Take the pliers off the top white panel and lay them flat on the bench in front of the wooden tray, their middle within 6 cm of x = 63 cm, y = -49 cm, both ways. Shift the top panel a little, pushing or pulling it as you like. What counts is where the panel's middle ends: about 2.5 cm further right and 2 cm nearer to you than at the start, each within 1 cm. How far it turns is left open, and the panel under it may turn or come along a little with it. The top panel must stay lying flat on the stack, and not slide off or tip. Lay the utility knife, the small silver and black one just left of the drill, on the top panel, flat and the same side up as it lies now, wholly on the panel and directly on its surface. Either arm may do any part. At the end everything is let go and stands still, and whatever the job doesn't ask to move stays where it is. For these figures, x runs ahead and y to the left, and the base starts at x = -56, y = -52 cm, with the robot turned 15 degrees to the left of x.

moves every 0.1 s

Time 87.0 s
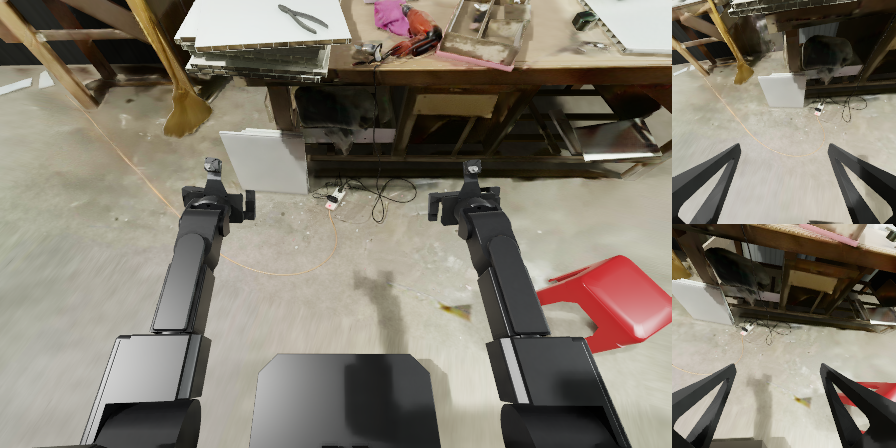C560 R569633348506555583599486502099e577607231 L434632349489556582599515503099e431606232

R494496499499499500500 L501498495501501503500 B500500499
R487491499498497500500 L505496491502503505500
R479481499499495500500 L508492482503505509500
R471475498498493500500 L510490475504507513500
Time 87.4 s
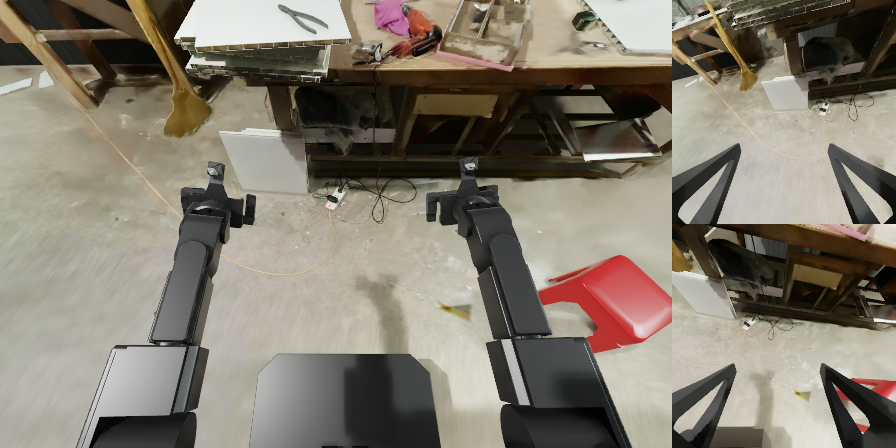C560 R566631347504560580599486506099e577607231 L435630345487551585597526500099e429606228

R466472498498492500494 L511488474505508513492
R464469499499492500494 L511487475505507513492
R470474501500493501500 L509489482504505510500
R469471502501493501500 L511490482503506509500
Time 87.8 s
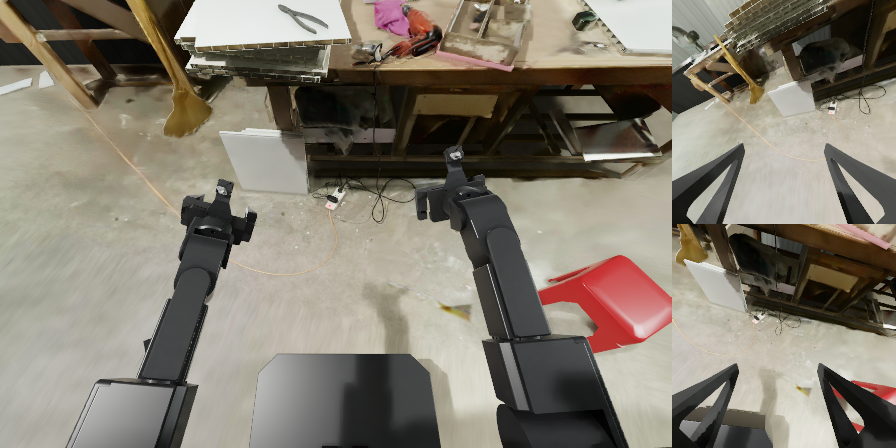C560 R557625344498565576598486515093e577607233 L437626338486544589591541495091e426605219

R468471500499493501500 L510488480504507512500
R468473501500494501500 L508491481503506509500
R468471502500494502493 L509492480503506509493
R466471500498492501493 L510488479505506512493
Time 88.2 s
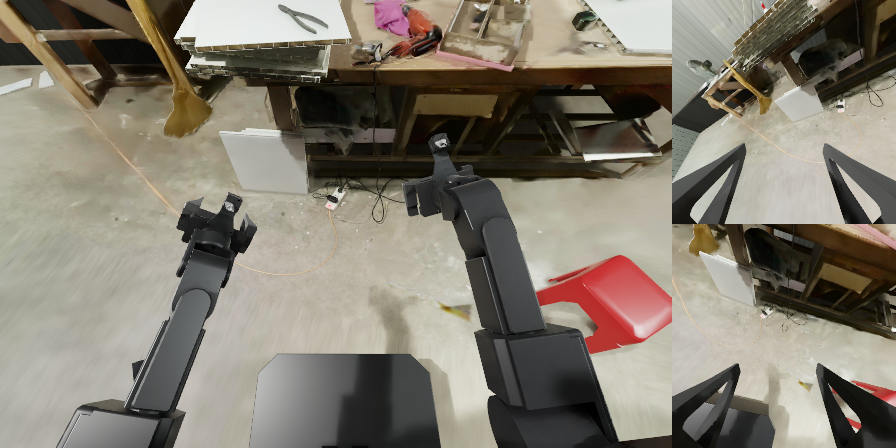C560 R546617342492571570596486525088e574607237 L439621330486535593581558490086e422603212

R470472501500493501500 L510491480503505508500
R469471501501494502500 L510493480503506508500
R467473498498493501500 L509487480505507512500
R469474500500493501500 L509492480502505509500
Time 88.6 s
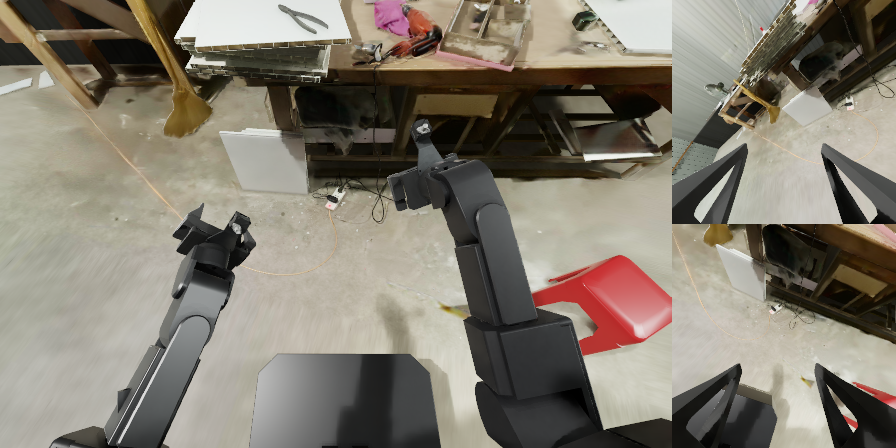C560 R537610341487574566594488533086e571607242 L441617323489528595571570488084e418600205

R469471502501493502493 L510492480503505509492
R468473497498493501493 L511488479505506511492
R470474500500494502500 L509493480502506508500
R468471500500493502500e492494524 L509493480502506509500
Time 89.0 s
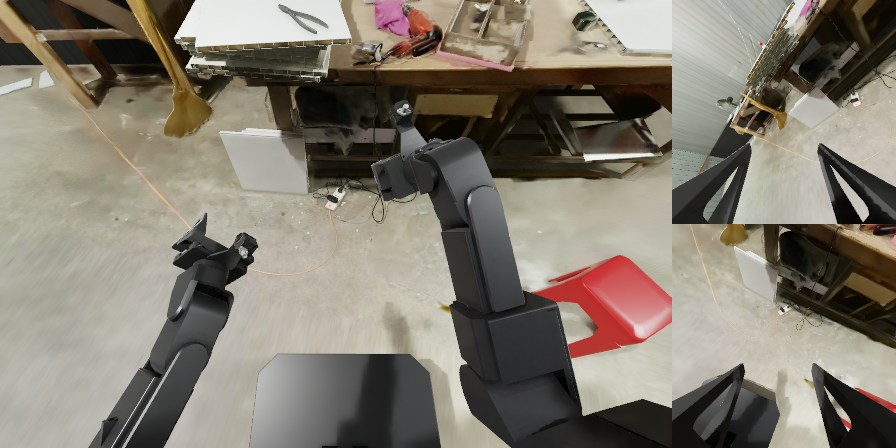C560 R527602339481577561591490541079e567606249 L444614316492521597558580488075e415596199

R468473497497493500500e494492527 L509487479505506512500
R472473500500493500500 L509492480503505508500
R472473500500493501493 L509493480502505508493
R468474496498492501493 L510489479504506512493
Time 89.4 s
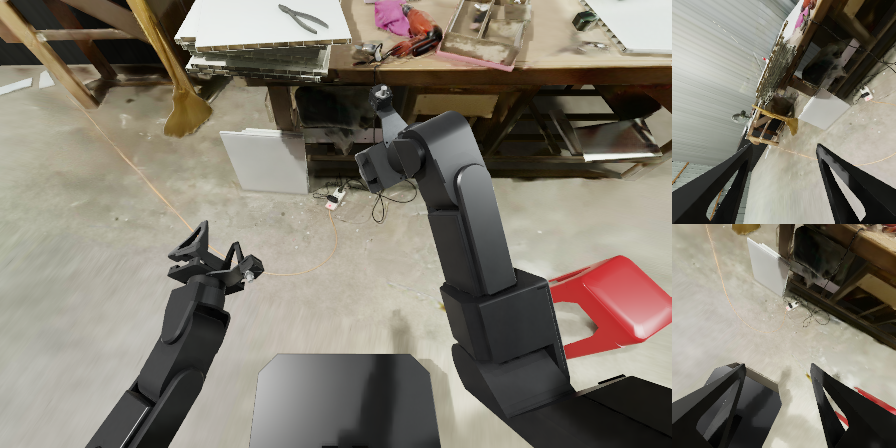C560 R520596338479581555588492547076e565604256 L446610310495515599546588489072e412593195

R469474498500493502500e550460560 L509491481503506509500
R487476502503492491500 L509493480502506508500
R479479497498493497500 L508488478504506511500
R477479497502491495500 L508491480503505508500
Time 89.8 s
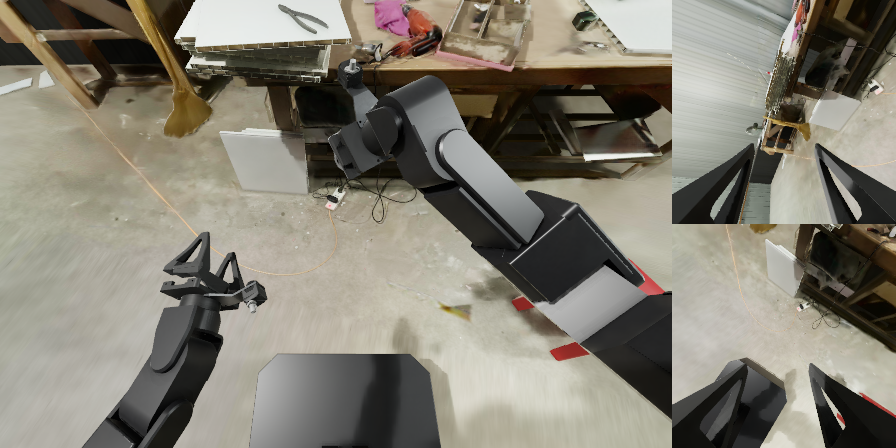C560 R506586337472583548583496555072e583582283 L449605301502508600528596492068e407588189

R476477496500492499494e503455541 L509492480503505508493
R474481493497492499494e499454539 L509490480504505510493
R482477501502494496500 L508492480502505508500
R484481500500496499500 L507494483502505507500
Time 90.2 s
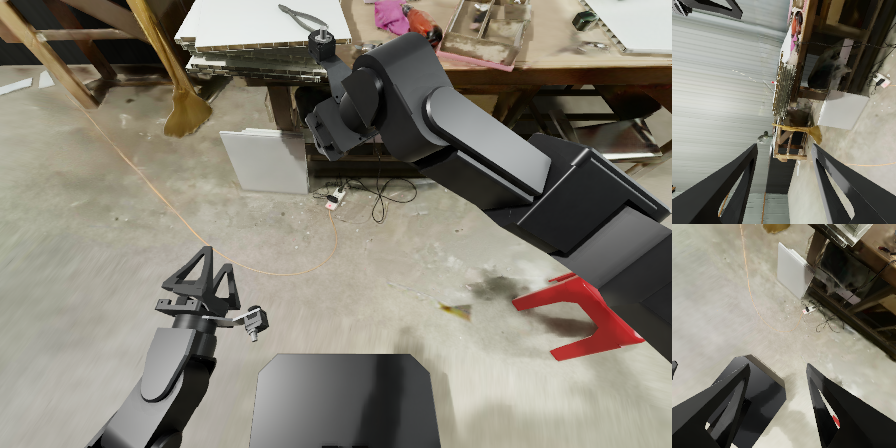C560 R499578335469585543579498562066e582567296 L451602294508504600513599495061e404583185

R482490495498495499500e491476518 L507492486503504507500
R481489496499495499500e491474518 L506495487501503505500
R485486501501497500500 L505495489501503504500
R488491501501497500500 L504495491501502503500
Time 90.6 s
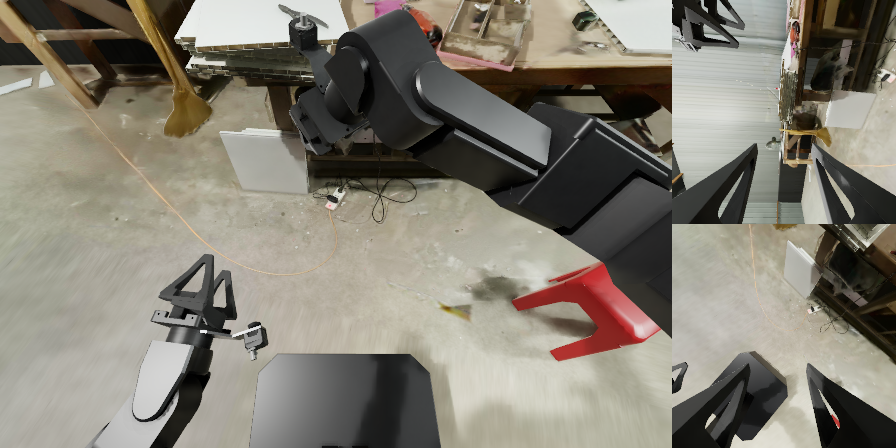C560 R494575333467586539576500565066e580559302 L453600290513502599505600498061e402580183

R489495499e495480511 L503497492501502502495
R490495500499498500500e496475513 L504497492501502502495
R494491503502498497500 L504498492500501503500
R494493503501499499500 L504497493501501503500
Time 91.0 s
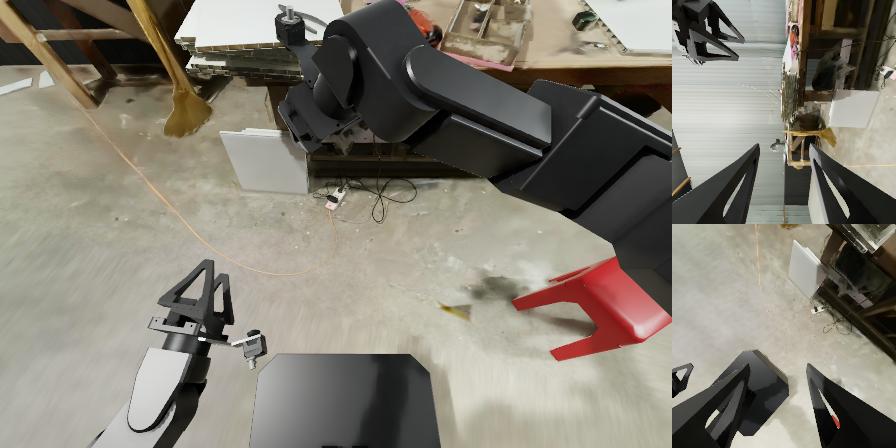C560 R491573333466587537574501567066e579553305 L453599288514500599500600500056e401578182

R493496501e497480509 L504497493
R493496501e497481508 L502499495
R498494504503499498500 L502499496
R499498502 L502499498
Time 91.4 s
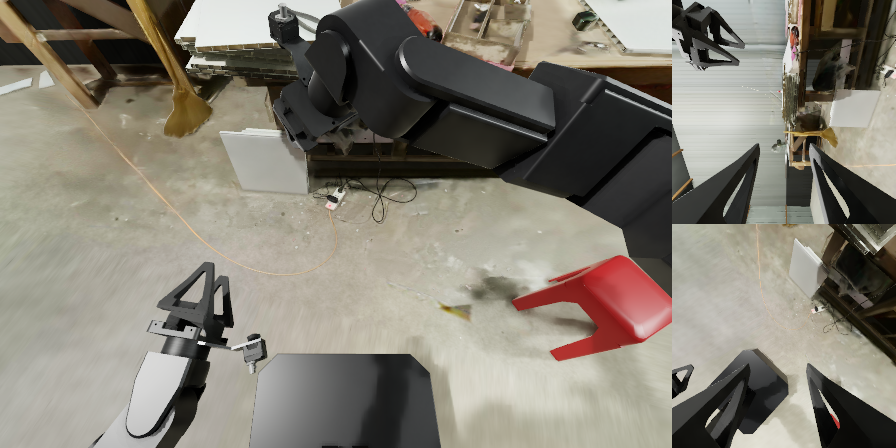C560 R489572332466587536573500568066e579549307 L454598287515500599499600500056e401578181

R499499502 L502499498
R498499502 L502499498
R499500502 L502499498
L502500498
hold
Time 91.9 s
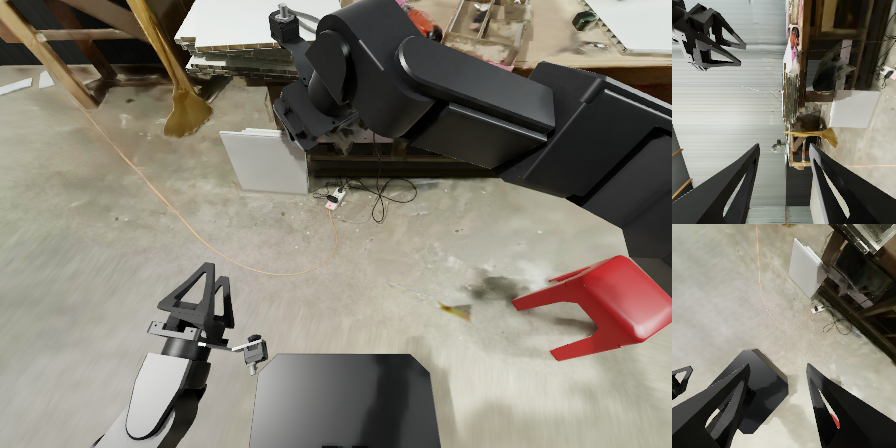C560 R489572333466587536573500568066e579549307 L454598287515500599500600500056e401578181

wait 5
B505500500
B510500500
B515501500
B519501500
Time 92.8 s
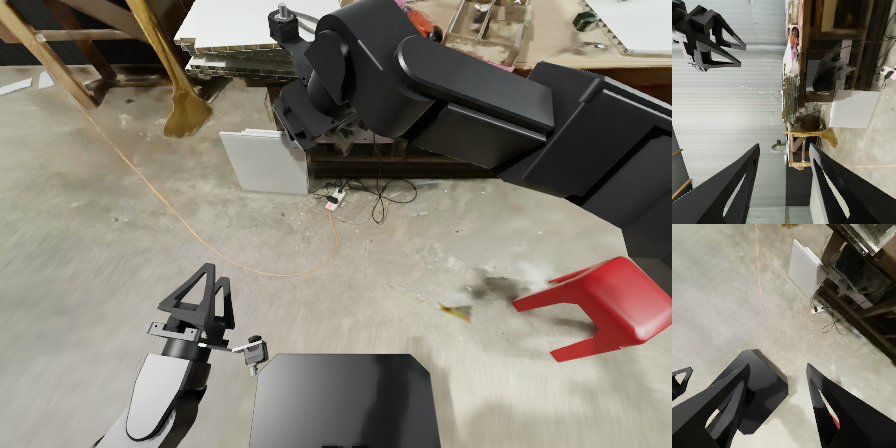C560 R489572333466587536573500568066e578549307 L454598287515500599500600500056e401578181

B520501500
B521502500
B521502501
B521502501
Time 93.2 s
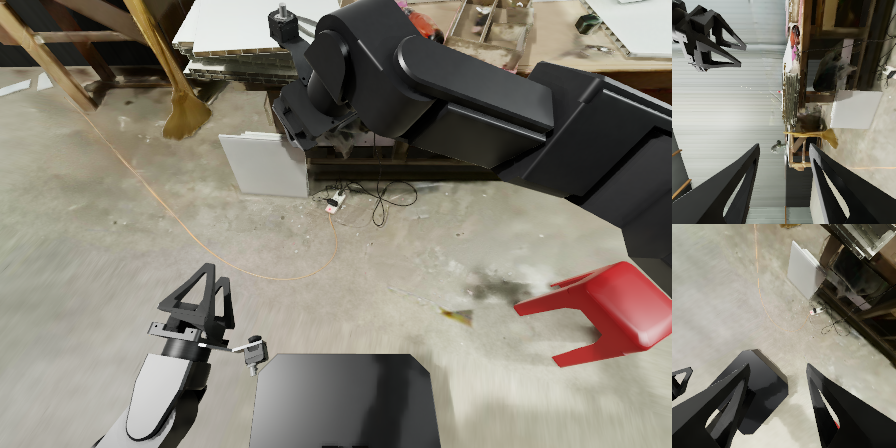C560 R489572331466587536574500568066e578548305 L453597285516500599500600500056e399577180

B521502500
B520502500
B520502500
B520503500
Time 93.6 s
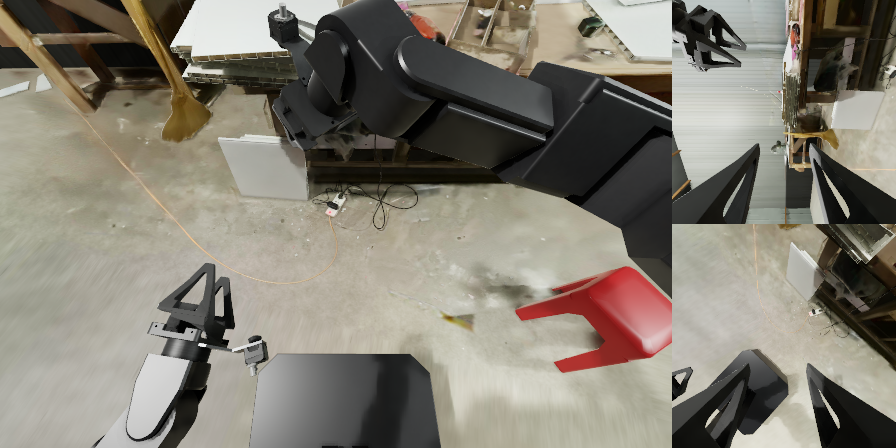C560 R489571332466587536573500568066e578547306 L454597286515500599500600500056e401576180

B520503500
B521503500
B521502500
B521502501
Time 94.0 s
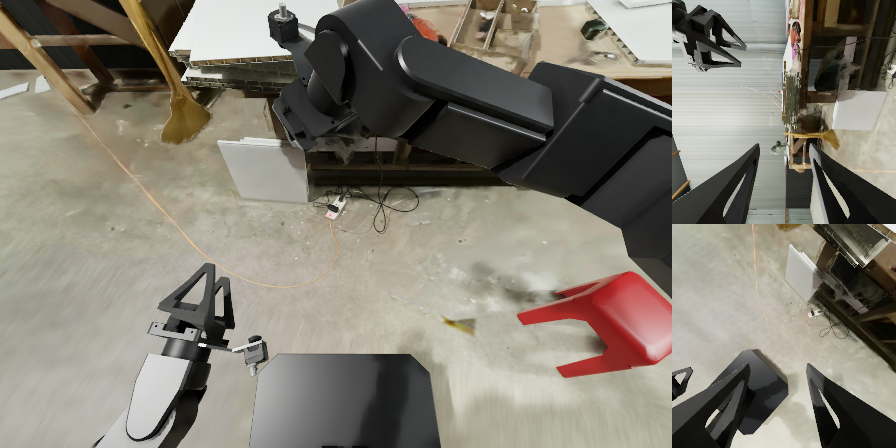C560 R489573332466587536573500568066e578549307 L454598286515500599500600500056e401578180

B521502501
B521502500
B521502500
B521502500
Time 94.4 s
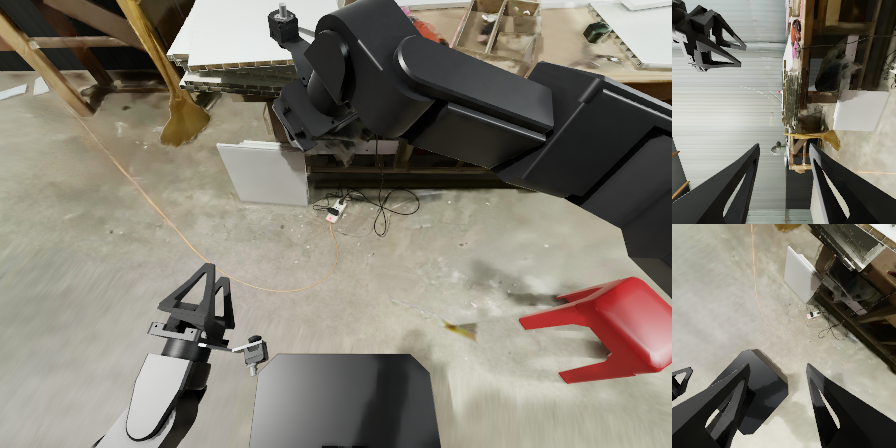C560 R495572330466587536573500568066e584549305 L460598284515500599500600500056e407578178

B521502500
B521503500
B520503501
B520503501
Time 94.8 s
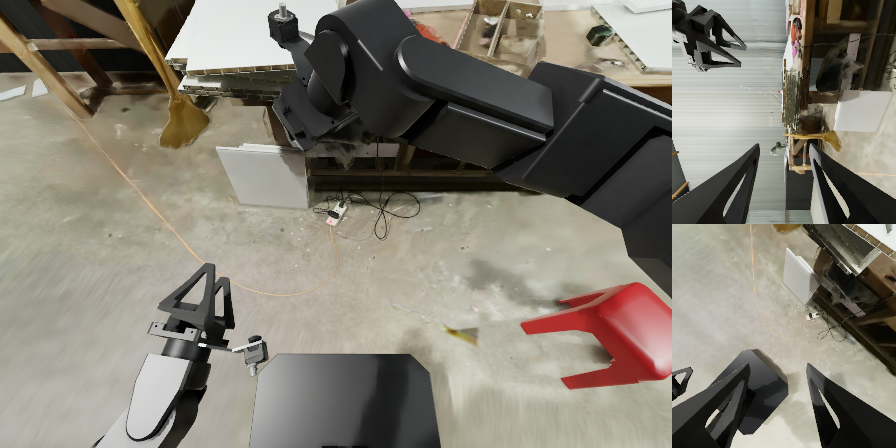C560 R488573333466587536573500569066e577549308 L453599287514500599500600500056e401578180

B520502500
B521502500
B521502500
B521502500
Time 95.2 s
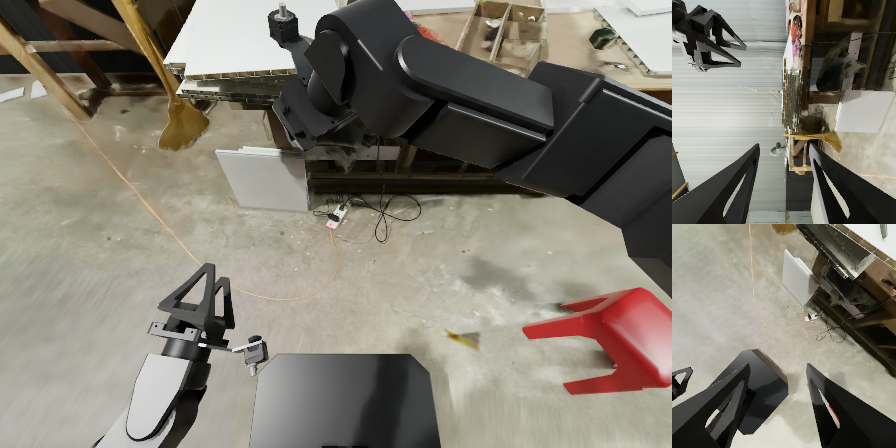C560 R492573333467587536574500567066e581549307 L456598288516500599500600500056e402578182

B521502500
B521502500
B521502501
B521503501
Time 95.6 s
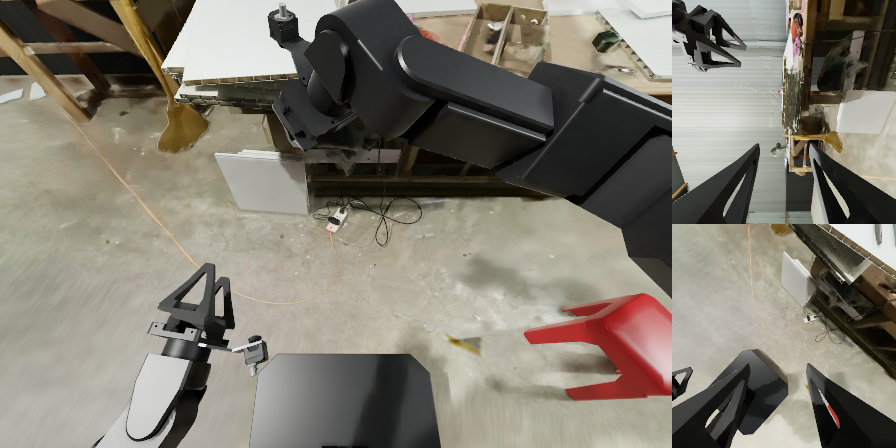C560 R491573331466587536574500568066e580549305 L456598286515500599500600500056e402578180

B521503500
B520503500
B520502501
B520502501
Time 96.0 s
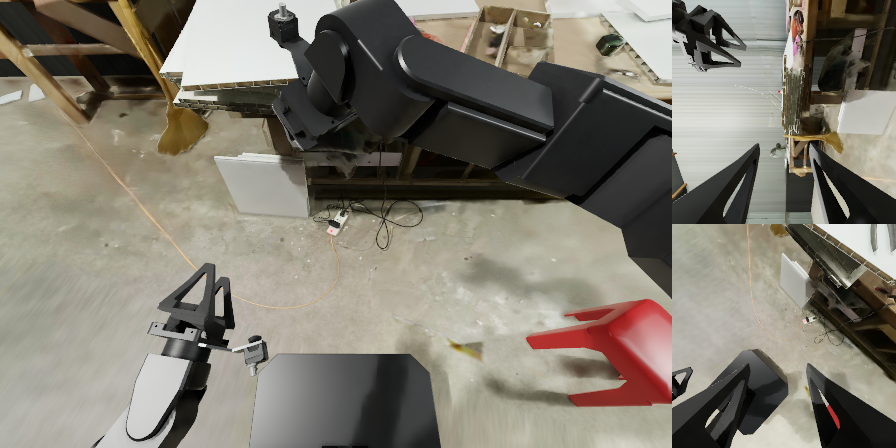C561 R493572330466587536573500568066e582549304 L458598284515500599500600500056e404578178

B521502500
B521502500
B521502501
B521502501
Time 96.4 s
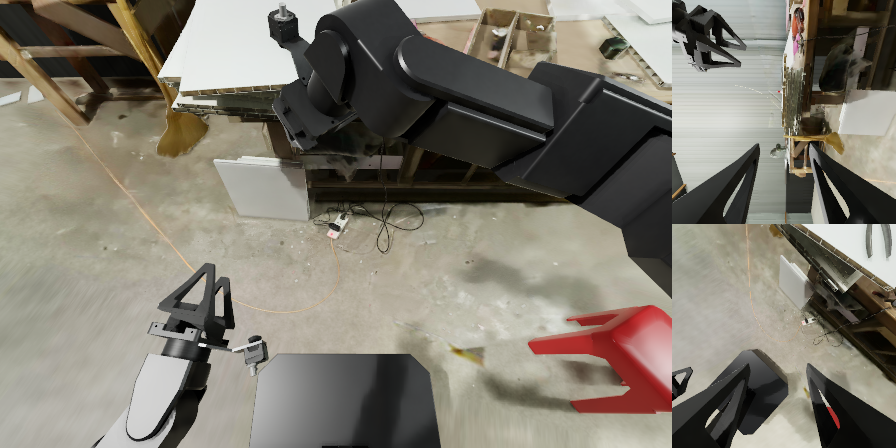C560 R492569331466587536572500569066e581545307 L457595285514500599500600500056e405574178

B521502500
B521502500
B521503501
B520503501
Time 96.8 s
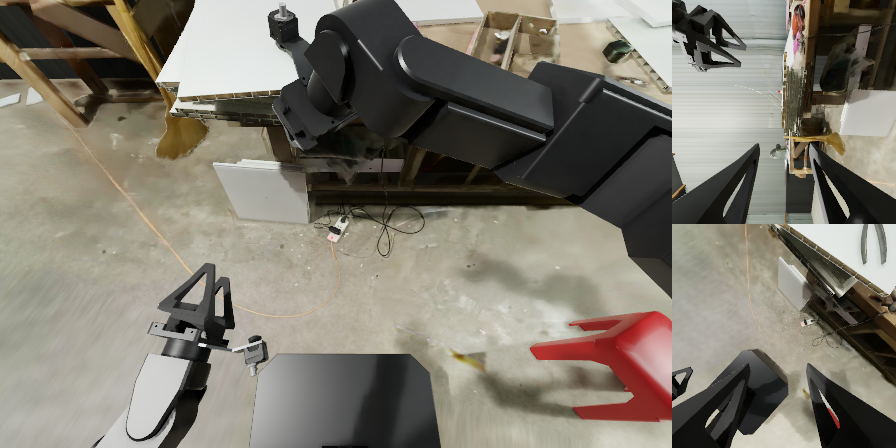C560 R491573333466587536573500568066e581549307 L456599287515500599500600500056e403578181

B520503501
B520502500
B521502500
B521502500
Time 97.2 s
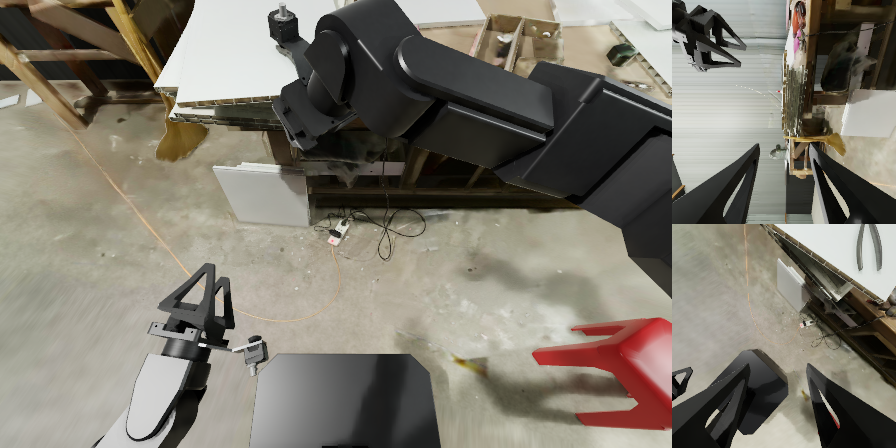C559 R487570336466587536572500569066e577546311 L453595289514500599500600500056e401575183

B521502501
B521502500
B521502500
B521502501
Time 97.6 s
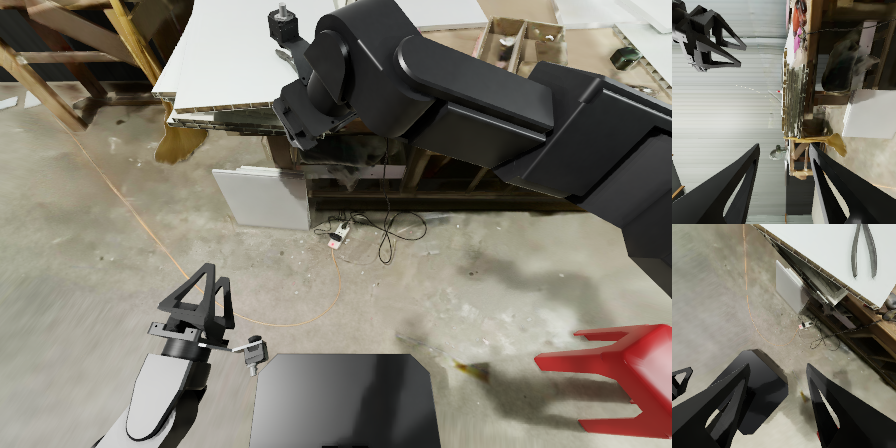C559 R488572334466587536572500569066e578549309 L454598287514500599500600500056e402578180

B521503501
B521503500
B520503500
B520502500
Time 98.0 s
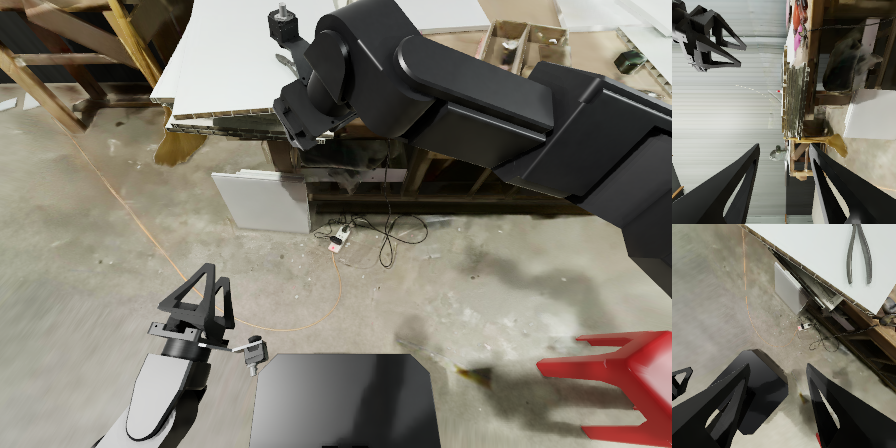C560 R490573333466587536573500568066e580549307 L455599287515500599500600500056e402578181

B520502501
B521502501
B521502500
B521502500
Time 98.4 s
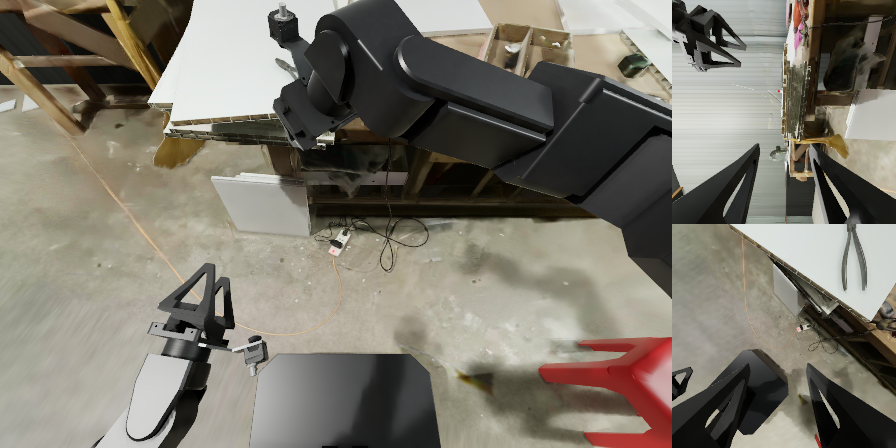C560 R492574328466587536573500568066e581551303 L457600282515500599500600500056e403580176

B521502501
B521502501
B521502500
B521503500
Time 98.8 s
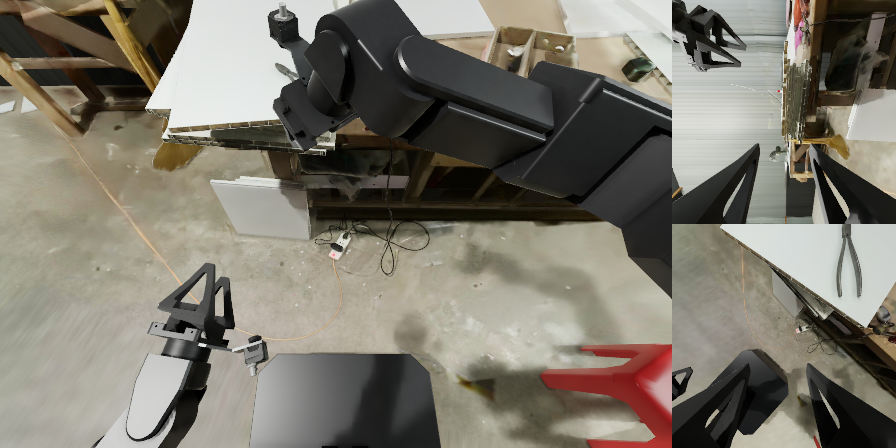C560 R491574333466587536573500568066e580550307 L456600287515500599500600500056e403579181

B520503501
B520503501
B520502500
B521502500
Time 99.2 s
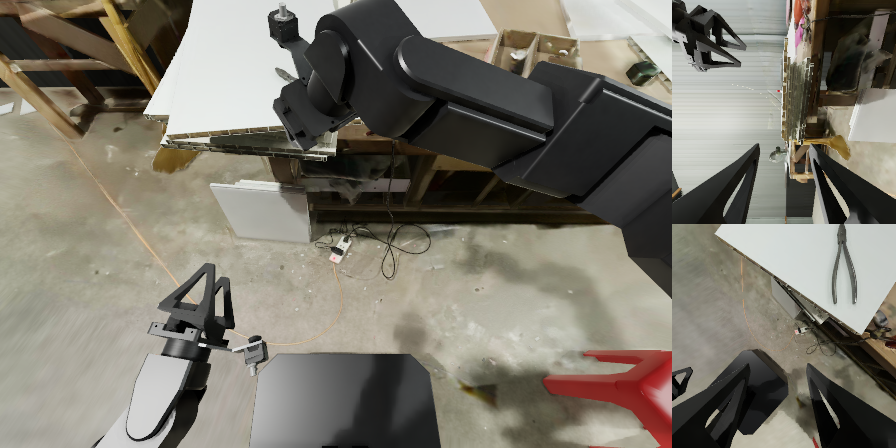C560 R491571336466587536574500568066e580548309 L456597290515500599500600500056e402577184

B521502500
B521502501
B521502501
B521502500
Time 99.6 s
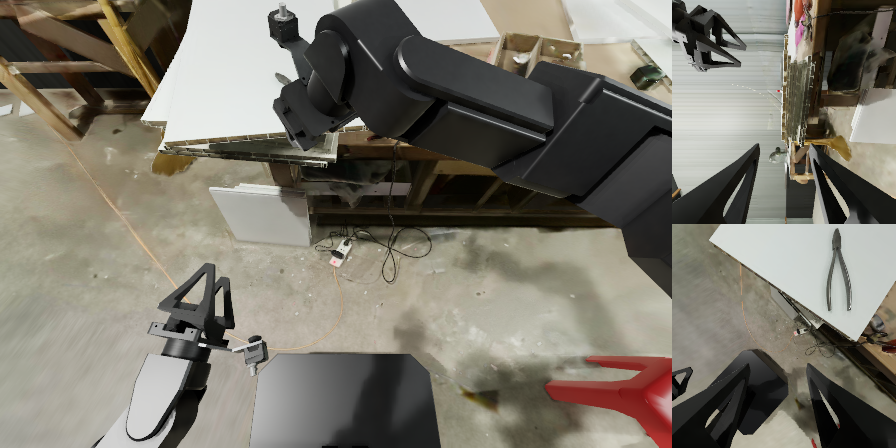C561 R492571333466587536573500568066e581548308 L457597287515500599500600500056e404577181

B521502500
B521503501
B521503501
B520503500
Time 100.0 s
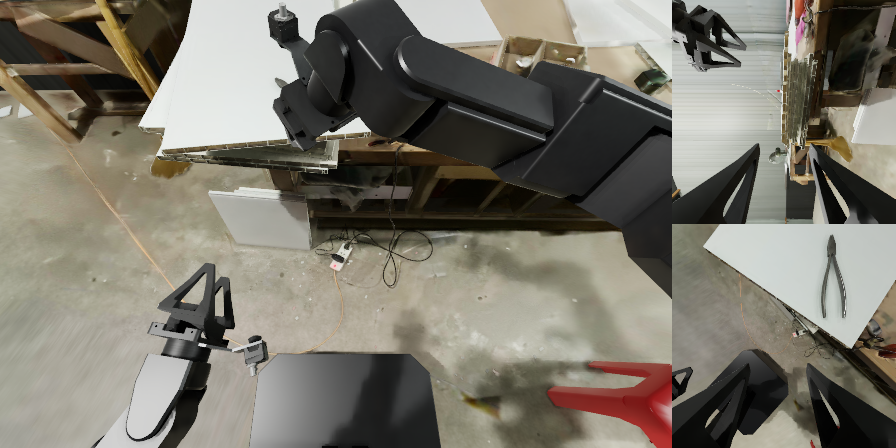C560 R492574335466587536573500568066e581550309 L457600289515500599500600500056e404579182

B520502500
B520502500
B521502501
B521502501
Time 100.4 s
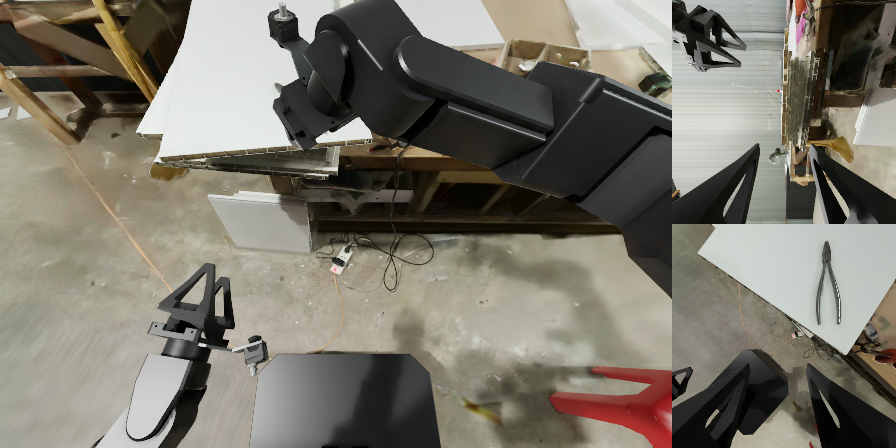C560 R491572334467587536574500567066e580548307 L456598288516500599500600500056e401577183

B521502500
B521502500
B521502501
B521502500
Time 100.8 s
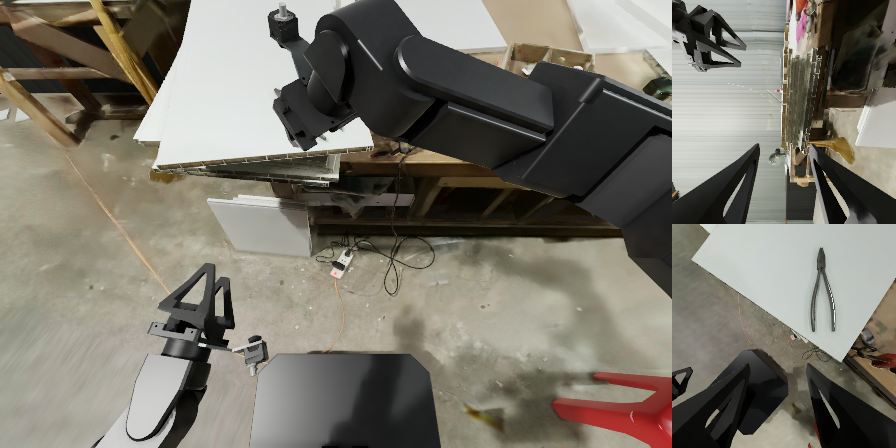C560 R489575333466587536573500569066e579552307 L455601286514500599500600500056e402580180

B521503500
B520503501
B520503501
B520502500
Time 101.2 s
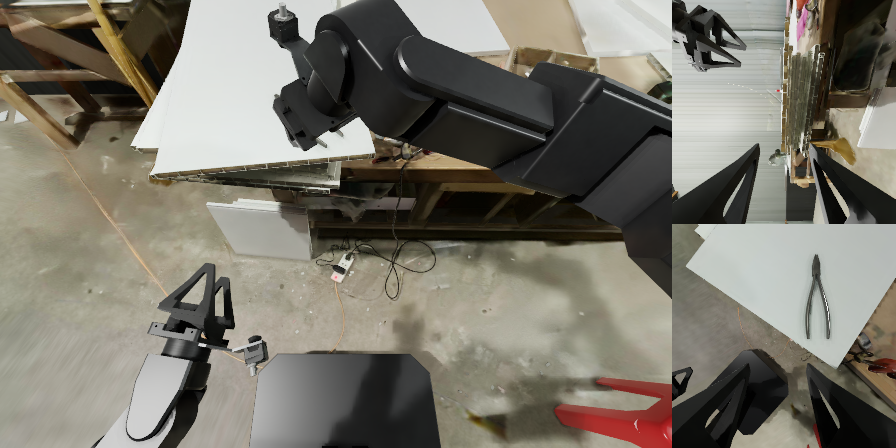C560 R489571335466587536574500568066e578547308 L453596289516500599500600500056e399576183

B521502500
B521502501
B521502501
B521502500
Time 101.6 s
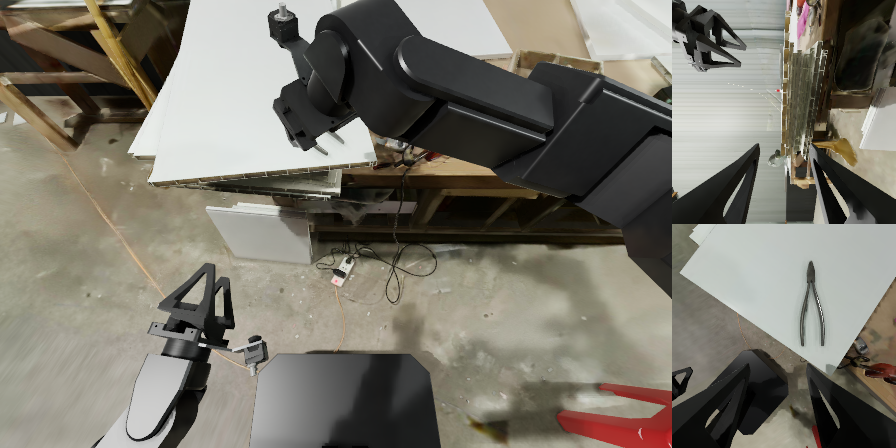C560 R491572333466587536573500569066e580548308 L456598286514500599500600500056e404577180

B521502500
B521502501
B521502501
B521503500
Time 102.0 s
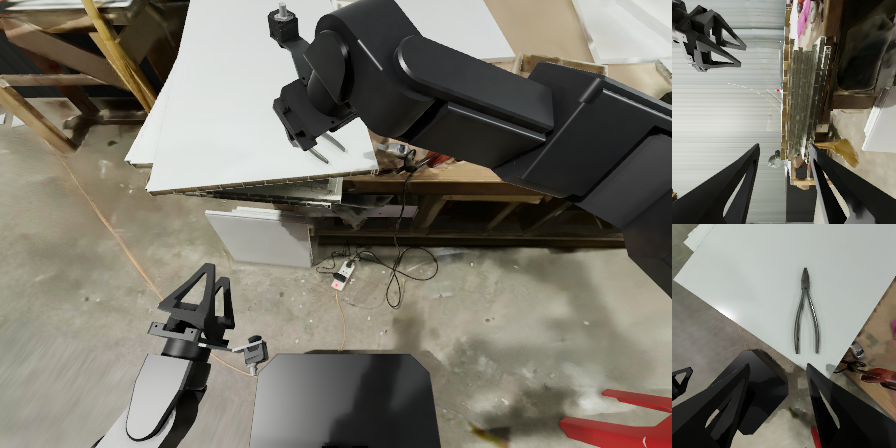C561 R490572331466587536573500569066e580548306 L456597285514500599500600500056e403577179

B520503500
B520503501
B520502501
B521502500
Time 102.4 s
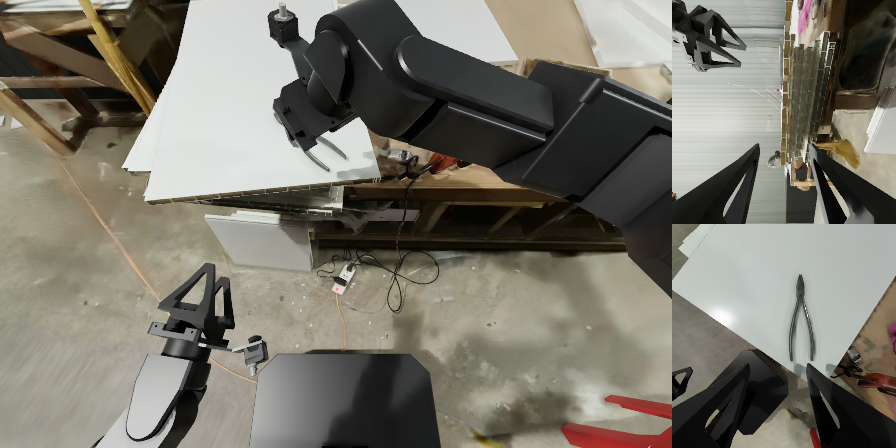C561 R487572336466587536573500569066e577549311 L453598290514500599500600500056e400578183

B521502500
B521502500
B521502501
B521502501
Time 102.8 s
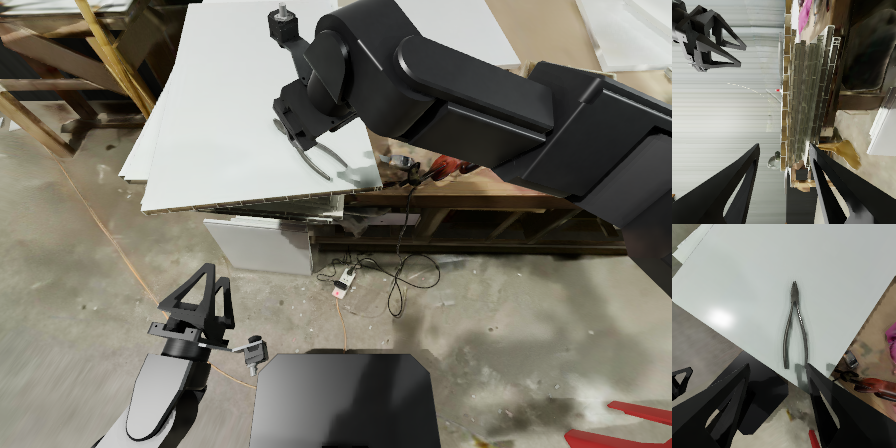C560 R488573331466587536573500568066e577549306 L453599285515500599500600500056e399578180

B521502500
B521502500
B521503501
B520503501
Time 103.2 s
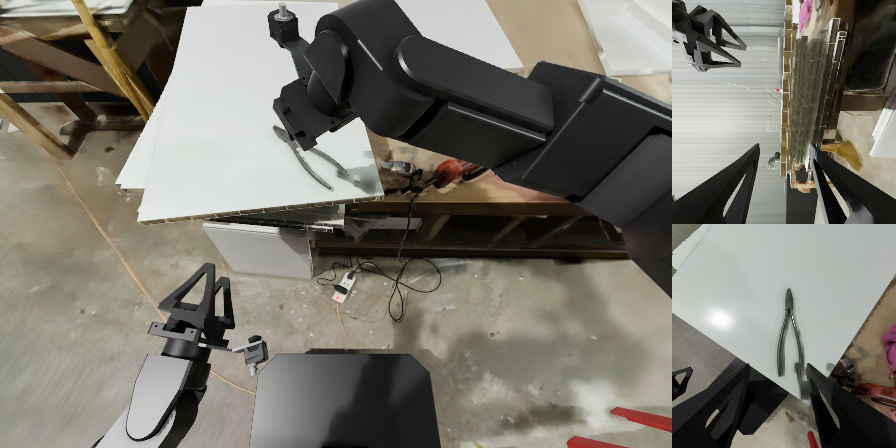C560 R491572333466587536572500569066e580548308 L456598287514500599500600500056e404577180

B520503500
B520502500
B521502501
B521502501
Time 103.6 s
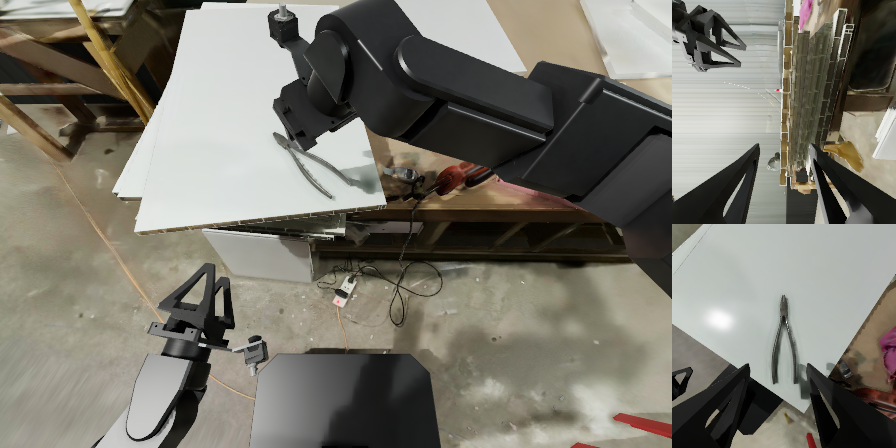C560 R489569329466587536573500568066e578545304 L454594283515500599500600500056e401574177

B521502500
B521502500
B521502500
B516502500
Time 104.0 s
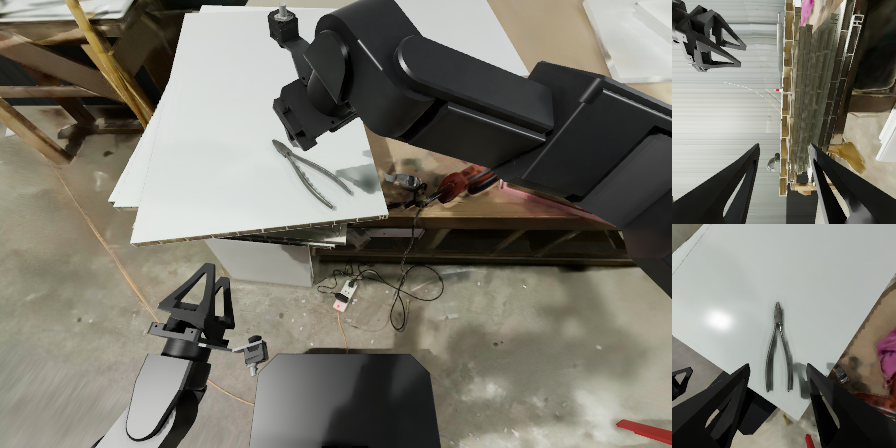C560 R494570335466587536573500568066e583546309 L459596289515500599500600500056e406575183

B511502501
B506501500
hold
hold
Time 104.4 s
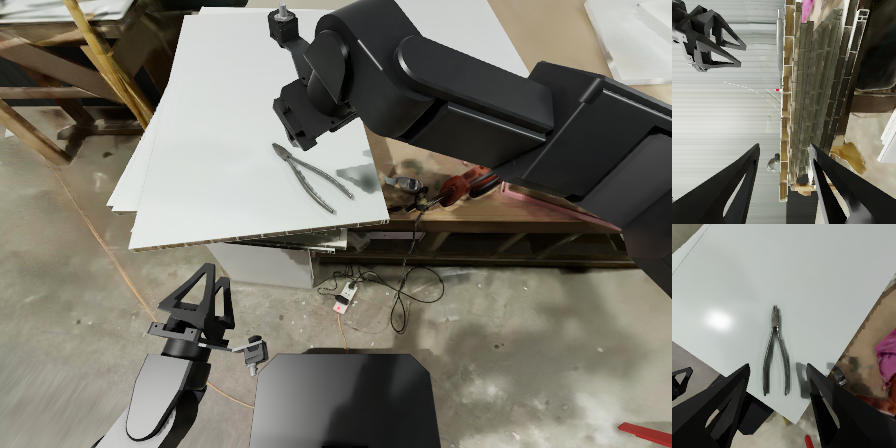C560 R491569332466587536573500568066e580545307 L456595286515500599500600500056e402574180

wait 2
R495508503497499498500
R491515506495499496500
R489520510494501494500e484486509
R490521510494501494500e485480510
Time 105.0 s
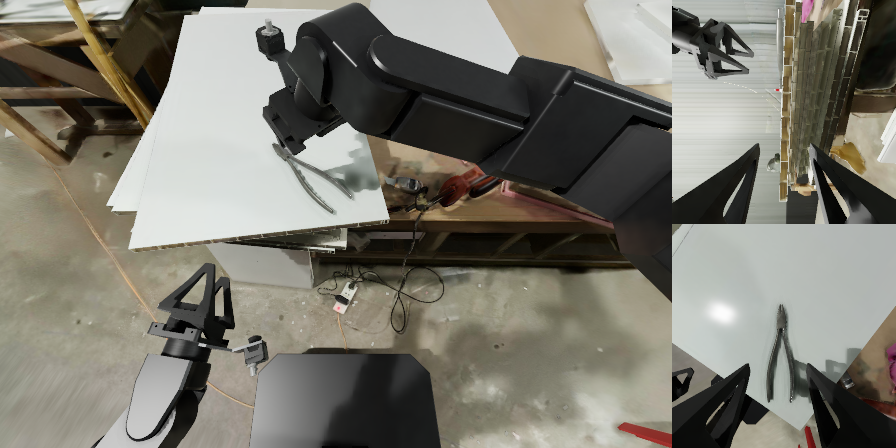C560 R487574333469591529572502570066e576544308 L456595286515500599500600500056e403574180

R495516513497501493500
R496515509496501495500
R497514505496500497500
R498511504497501498500e494483505
